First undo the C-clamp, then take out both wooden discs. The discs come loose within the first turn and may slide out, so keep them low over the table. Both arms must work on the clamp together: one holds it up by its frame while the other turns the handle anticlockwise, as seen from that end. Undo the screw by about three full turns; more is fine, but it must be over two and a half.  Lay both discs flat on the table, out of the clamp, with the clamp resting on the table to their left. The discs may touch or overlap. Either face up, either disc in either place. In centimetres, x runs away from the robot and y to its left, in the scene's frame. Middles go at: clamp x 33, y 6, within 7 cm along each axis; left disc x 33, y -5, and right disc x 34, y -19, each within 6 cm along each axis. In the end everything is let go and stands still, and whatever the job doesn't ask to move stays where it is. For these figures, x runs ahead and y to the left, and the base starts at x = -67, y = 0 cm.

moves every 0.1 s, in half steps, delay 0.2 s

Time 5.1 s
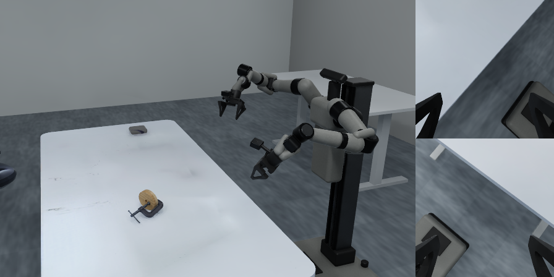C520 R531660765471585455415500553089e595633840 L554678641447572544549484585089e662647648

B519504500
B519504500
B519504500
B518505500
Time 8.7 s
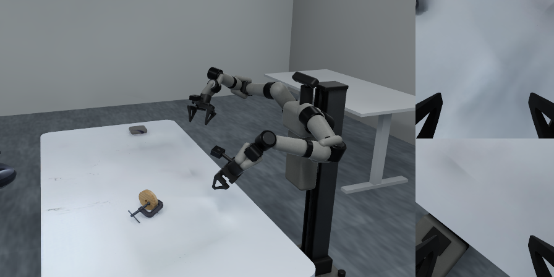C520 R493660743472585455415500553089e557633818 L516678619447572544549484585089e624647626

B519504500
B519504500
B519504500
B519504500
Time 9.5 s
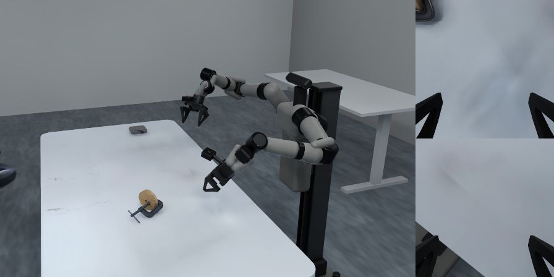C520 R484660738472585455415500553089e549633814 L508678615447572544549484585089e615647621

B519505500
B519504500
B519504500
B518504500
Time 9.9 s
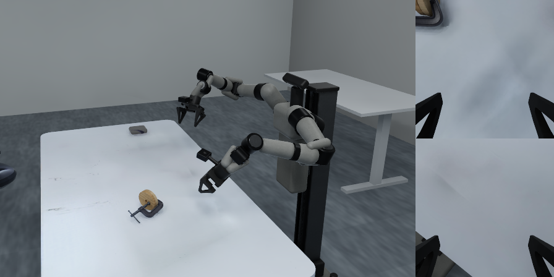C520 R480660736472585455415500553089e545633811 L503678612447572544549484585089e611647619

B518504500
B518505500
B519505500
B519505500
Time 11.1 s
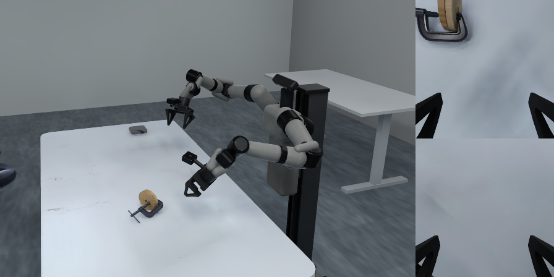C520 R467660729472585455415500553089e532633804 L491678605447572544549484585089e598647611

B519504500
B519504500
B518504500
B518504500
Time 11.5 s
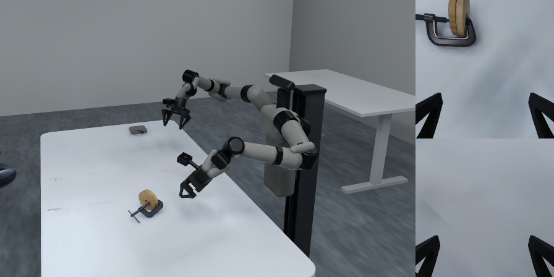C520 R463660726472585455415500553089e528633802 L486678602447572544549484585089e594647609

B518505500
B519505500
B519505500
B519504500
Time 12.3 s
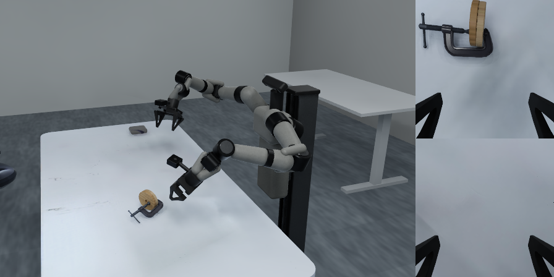C520 R454660721472585455415500553089e519633797 L478678598447572544549484585089e586647604

B518505500
B519505500
B519505500
B519504500
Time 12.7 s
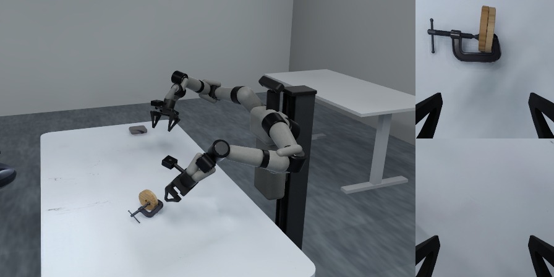C520 R450660719472585455415500553089e515633794 L474678595447572544549484585089e581647602

B519504500
B519504500
B514503500
B509503500
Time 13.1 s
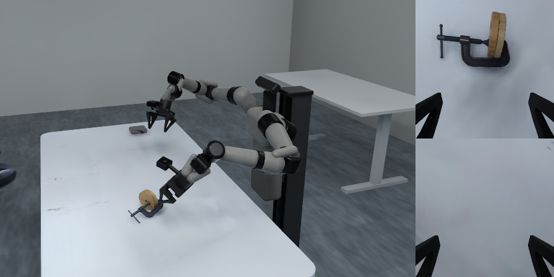C520 R446660716472585455415500553089e511633792 L469678593447572544549484585089e577647599

hold
hold
hold
hold
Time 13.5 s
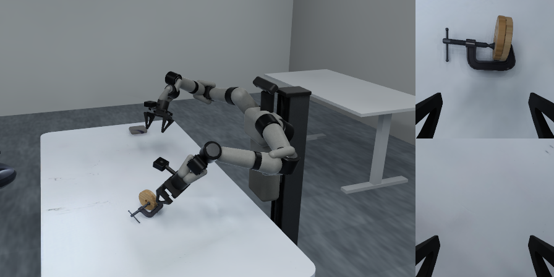C520 R444660715472585455415500553089e508633791 L467678592447572544549484585089e574647598

L479518506496502494483
L456536513492504487483
L461524521497504490493
L461512521498504493484
L463516509495502490483
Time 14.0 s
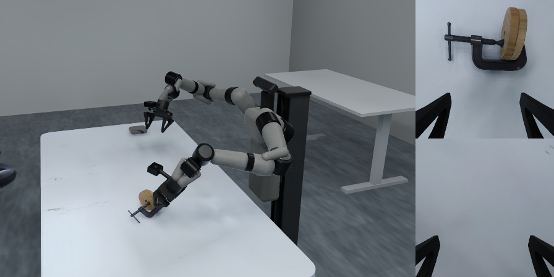C520 R444660715472585455415500553089e508633790 L463684592451577542550485585071e568648600

L463526517497502489491
L475512517500502494500
L482508509499502496483
L482508502497502495483
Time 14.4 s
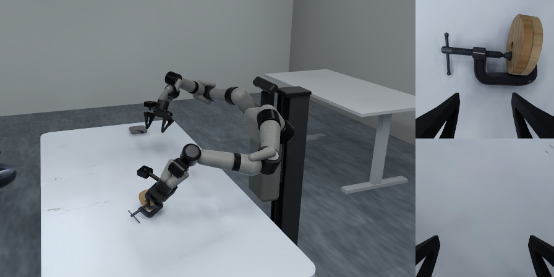C520 R444660715472585455415500553089e509633791 L456688595457581541550484585053e559648603

L480512508497502495492
L483510513499502496500
L487506508499502496500
L490506505
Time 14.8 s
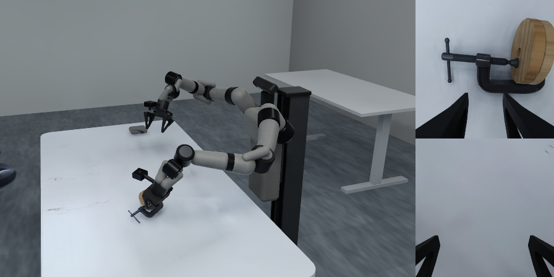C520 R444660715471585455415500553089e509633791 L452691596460583539550484585035e554648605

L489508507499502497500
L487508506497502495500
L490506505
L494498506
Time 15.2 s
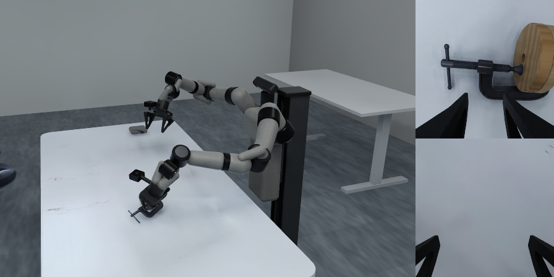C520 R444660715471585455415500553089e509633791 L450693596463585538550484585036e550648607

hold
hold
hold
L498514506499500502500
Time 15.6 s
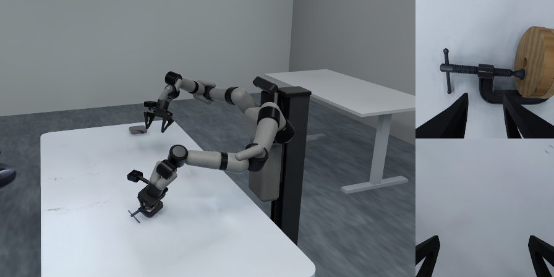C520 R444660715472585455415500553089e509633791 L449693597464585538550484585036e549648608

L495526509
L494534511501498503500
L495526509
L493516508
L491510508
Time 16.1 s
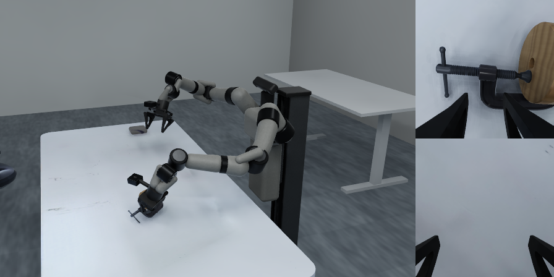C520 R444660715472585455415500553089e509633791 L449697598463585538549484586036e549650608

L489510507
L492514506
L495510503
L496512499
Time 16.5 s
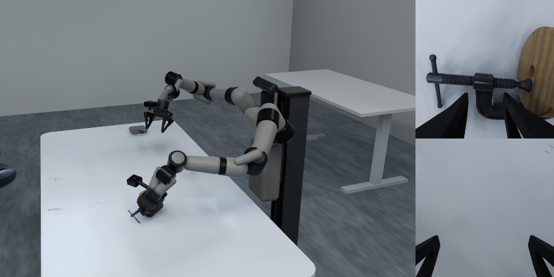C520 R444660715472585455415500553089e509633791 L447699600463584539550483585036e548652608

L494514500
L494512500
L498506499
L499504497
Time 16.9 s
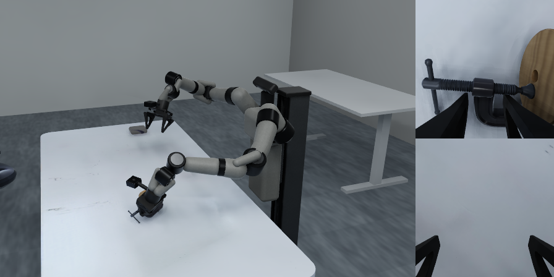C520 R444660715472585455415500553089e509633791 L446701601462584538550484585036e547653609

hold
hold
hold
hold
hold
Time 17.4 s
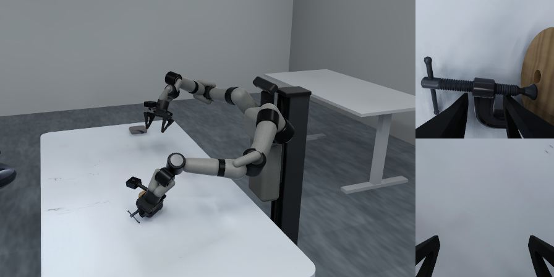C520 R444660715472585455415500553089e509633791 L446702601462584538550484585036e547653609

hold
hold
L500498500499500502465
L500498500499500502465
L503500499500500500480
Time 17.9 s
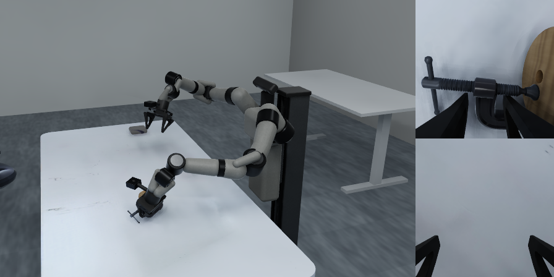C520 R444660715472585455415500553089e509633791 L446702600462584538550484585028e547653609

L503500499501500498481
L503500499501500498482
L501498503500502500482
hold
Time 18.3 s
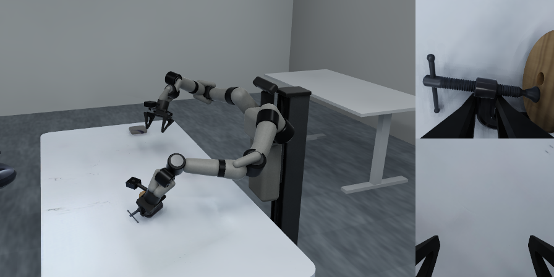C520 R444660715472585455415500553089e508633790 L446702600461584538550485585020e547653609

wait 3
R497498489504500493492 L502486501
R497500478506500487492 L502474501
R496496467506500487487e474478458 L491466509494506513490
R496494469506500489491e482466460 L480452516485514527490
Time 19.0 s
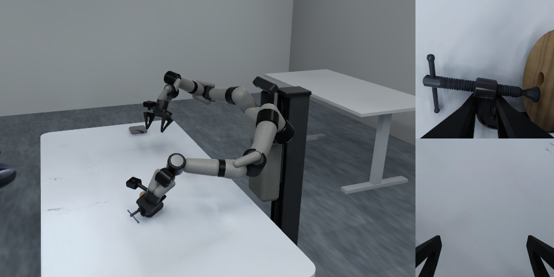C520 R443660714474586457416502554083e507633788 L446702600462584538550484585020e548653608

R492486472507502492487 L475452525481518532490
R495488471508502490492 L478458527482516530490
R498498470508500488487 L479460531484516530490
R497494472506500487491 L480460535483516532490
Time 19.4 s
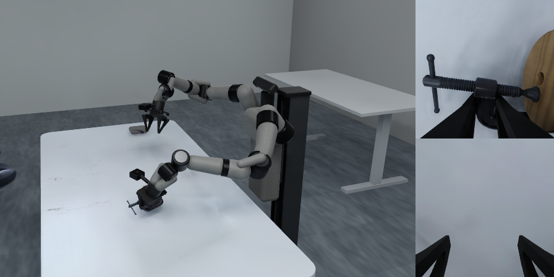C520 R442660709482590461417507555066e502629780 L444696605454582535560500580020e552655606

R494486473506502489487 L478460539483516532490
R497490472508502490492 L479462544483516532490
R497492472508502490487 L480462548481516532490
R499490472508500490491 L482462549481516532490
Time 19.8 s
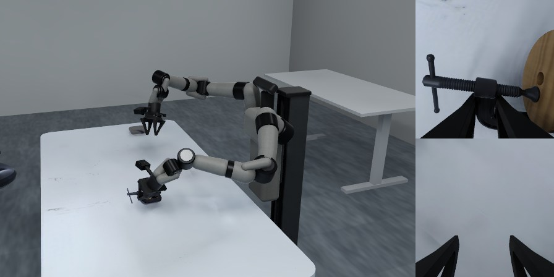C520 R442661703491593465418513556048e500621770 L441692614443575533568521571020e557658604

R500492475508500488487e508452439 L482464553483516532490
R500490475508500488492 L483466556483516532490
R498488476504500495500 L485466558481518532490
R501490477 L484462560482518534490
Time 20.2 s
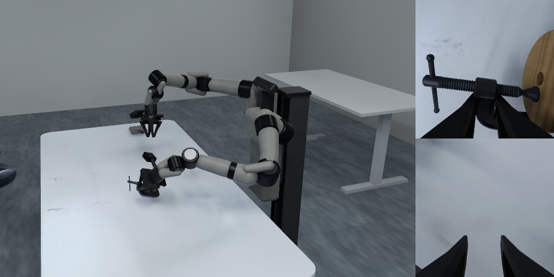C520 R441662699500596471421518558031e501614759 L439688625433567532569542558020e560661604

R503498486e511478479 L483460562482516534490
R501498492e514474477 L485462563483516532490
R497490489 L488462568485518533490
R501488485 L487460570484518535490
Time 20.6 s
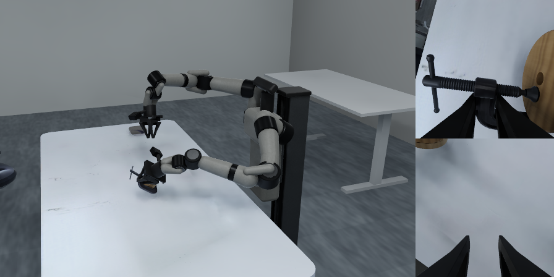C520 R442662696503596472422520559029e502610753 L437685637425557533566562543020e561664604

R499496489 L489464570484518535490
R501498492e515478482 L492464569484518535490
R501496490e518474479 L494464568487518533490
R501488490 L494464568487518533490
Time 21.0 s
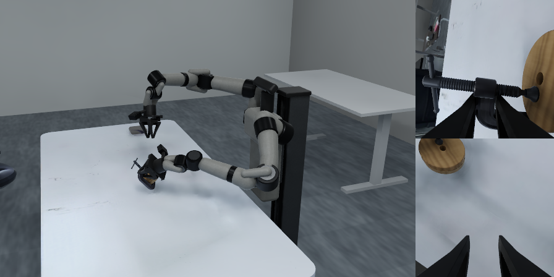C520 R442661694502596472421519559029e503608751 L436683650419546536557578525020e560667606

R503488486 L495466566486518535490
R501496490 L497468565486518535490
R501498492e515480480 L497472558487518533490
R502498494e518478477 L497474552487516532490
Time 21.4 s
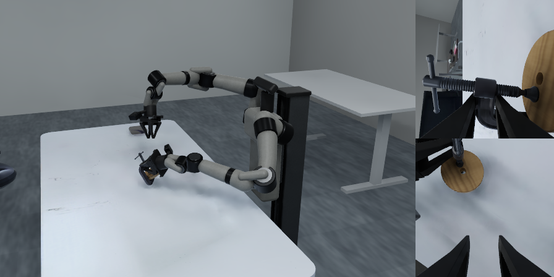C520 R443661692502596472421519558029e505605748 L436681663416534543542591509020e558670608

R501490492 L496474530492508523490
R502488488 L499474527494508519490
R503496492 L499474527492510523490
R502498494e511488485 L501474530494512523490e490510509
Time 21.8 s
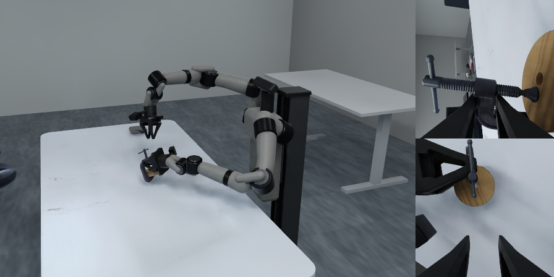C520 R443661691501596472421518559029e507603746 L436680672416526548528596496020e556672610

R499496497e513484481 L497474520496508518490
R500492494 L496474513497506516490
R501490490 L497474514497506516490
R500496494 L500476519497506516490
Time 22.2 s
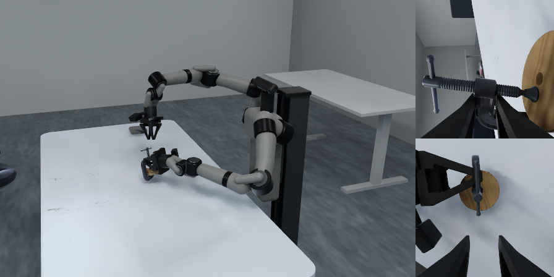C520 R443661690502596473421518559029e508602744 L437680676418521553518598489020e555673611

R499496496 L499476516496506518490
R501496496e511488485 L500474519496508518490
R501496496e512488483 L497474514499506515490
R500492494 L497472508501504511490
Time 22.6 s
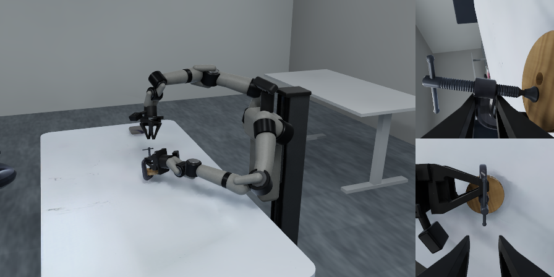C520 R443661689502596472421518559029e508601743 L438681679418518555511598484020e555674611

R500492494 L495472503502502507490
R501496498 L496472501502500507490
R501496498 L496472501502500507490
R499496497 L496472501502500507490
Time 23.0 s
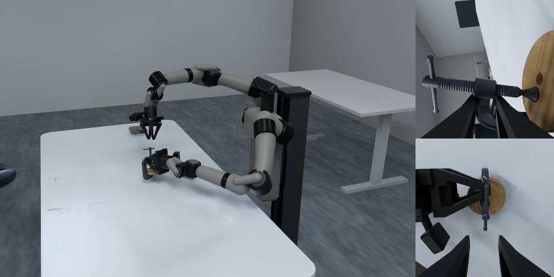C520 R444661689502596473421518559029e510600741 L438681680419517557508598483020e554674612

L496474501502500507490
L497482501
L499492502
L501494503
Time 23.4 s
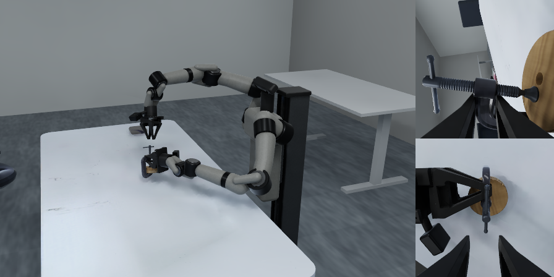C520 R444660689502596472421518559029e510600741 L437678680419514557506598484020e554674612

L501494503
L501496503
hold
hold
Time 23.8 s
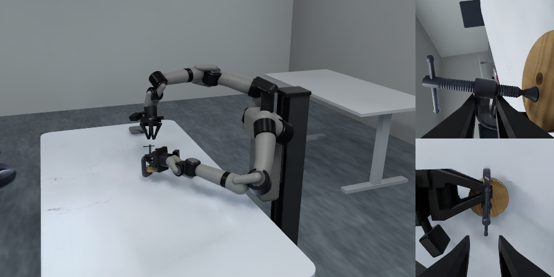C520 R444661689502596472421519559029e510600741 L438678681419514557505599484020e554674612

R493516489502502501500
R487528481504504501500
R492530480
R498530487
R498524493
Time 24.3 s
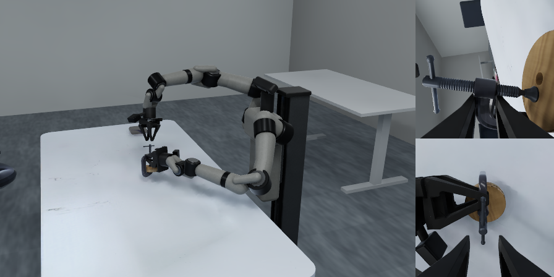C520 R442663687500596474422516560029e509601739 L438678681419514557505599484020e554674612

R499518497
R500508500501506498500e504498487
R499504502501508496500e506496483
R497500501502502501495
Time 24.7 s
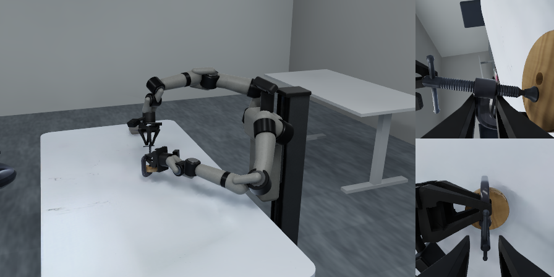C520 R442667685501596473422518560029e508603737 L438678681419513557505599484020e554674612

R501494498501494503495
R501498503501468509473
R502500501499444516476
R503498505499420521491
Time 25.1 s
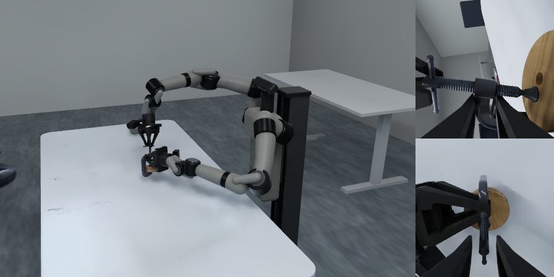C520 R441668684501596474420516558017e508603737 L438678681419513557505599484020e554674612

R502496507499402527491
R501496511501398530491
R498496512501400530491
R496498511501400530491
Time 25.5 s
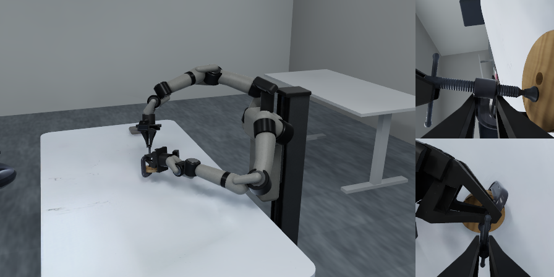C520 R442668683501596473400500498010e511600746 L437678680418513556505599484020e554674612

R494500511499400529491e482526549
R494502513499402529491e472536539
R490500511497402528491 L503502503
R488502511499402529491 L503502503
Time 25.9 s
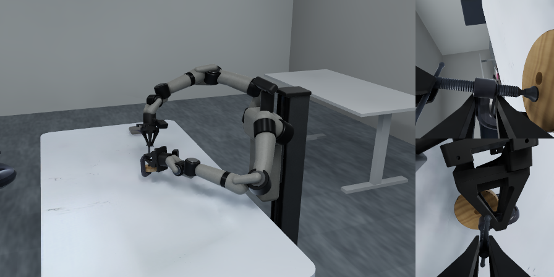C520 R443667684501596474433481428009e510603754 L437677680418513556504599484020e554674612

R487500508497404528491 L503502503
R488504504497404528491 L503502505
R489502503497404528491 L504504506
R490502499497404527491e442562466 L504504506
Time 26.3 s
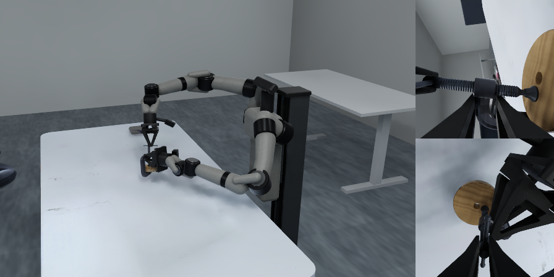C520 R443667685501596473509473404009e502611753 L437677679418513556504599484020e554674612

R481502500494414530491e465530490 L506506508
R496506499498444512491 L509506511
R497476508501464509539 L511500516503506499490
R496450513500476506539e516464491 L509494516
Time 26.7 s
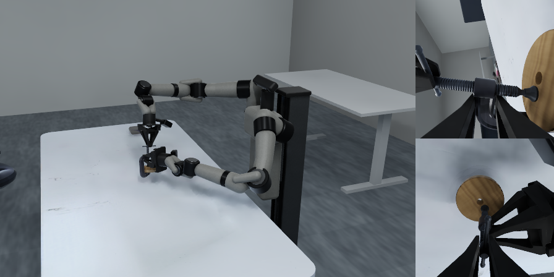C520 R442668685501596472563478426009e495619747 L436678678417513554505598483020e554672612

R496450505499488504530 L503492509
R499470496499496504510 L497496495
R501494496 L496498492
L497498495
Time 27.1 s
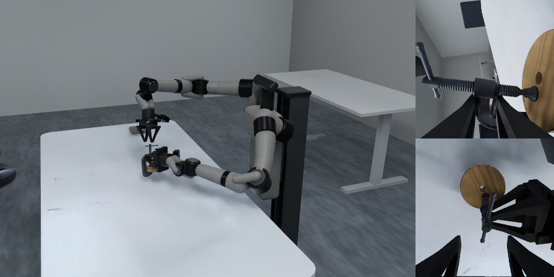C520 R441662687500596473573481434046e496615746 L438678681419513557505599484020e554673612

L497500495
L499500496
L499500496
hold
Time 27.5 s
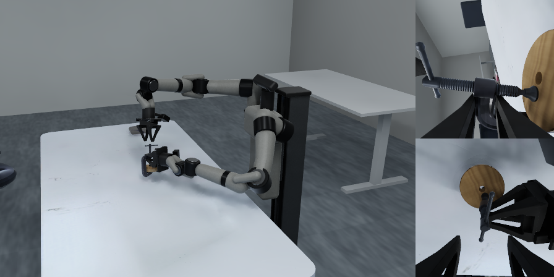C520 R441662687500596473573482434047e497614746 L438677681419513557504599484020e554673612

hold
hold
R501498498500546487500
R500498500500590475500
R485476501503622473500e577440391
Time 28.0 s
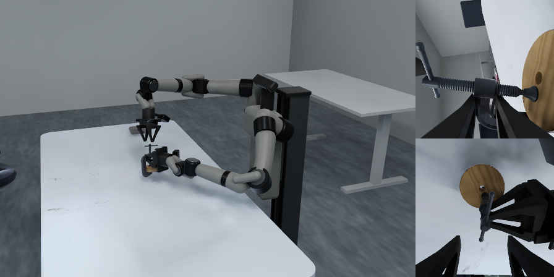C520 R442664686502596472571479432047e498613745 L438678681419513557505599484020e554673612

R471446492503644480500e575434460
R458438499506668475500e578424513
R453436514510694465500e582416540
R465440530511714449500e585412550
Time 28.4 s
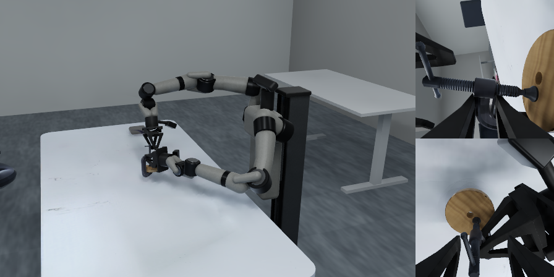C520 R446671683507595471538471412047e505606737 L438678680419513557505599484020e554673612

R485452539506722432500e584418545
R506468544502716425500e572434531 L501502504
R523482537499692428500e554456508 L501504504
R530492525498668438500e530478485 L501504503
